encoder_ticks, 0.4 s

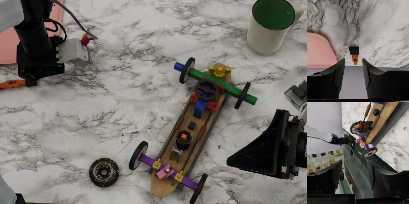R joints 14 39 23 -26 -52 40, 133 -124 160, 27 87 -42, 11 -46 -88, 61. L joints -4 117 86 -61 -8 76, 367 349 53, -3 15 -99, -98 -21 0, 41. Camera 1 -1 697, 41 6 -91, 4 -100 -5
2208,2497,2310,1749,1459,2499,61,2002,3381,3026,1358,1952,2910,41

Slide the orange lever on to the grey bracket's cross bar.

2208,2497,2310,1749,1459,2499,61,2013,3387,3008,1386,1955,2916,40
